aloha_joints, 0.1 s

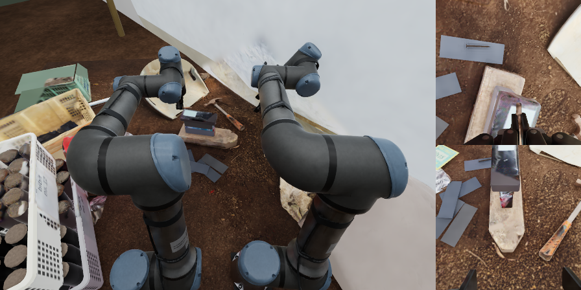R joints -99 -106 -84 -76 120 -82, 615 -282 277, 13 48 -87, 96 -27 0, 88. L joints -90 -108 -86 -63 90 -92, 672 63 236, 23 1 -97, 97 3 23, 6. Camera -106 -62 919, 62 -4 -79, -7 -100 0
[-1.565, -1.882, -1.496, -1.102, 1.575, -1.599, 0.07, -1.722, -1.859, -1.459, -1.326, 2.088, -1.433, 1.00]

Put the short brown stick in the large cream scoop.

[-1.530, -2.104, -1.251, -1.030, 1.556, -1.533, 0.00, -1.722, -1.859, -1.459, -1.326, 2.088, -1.433, 1.00]
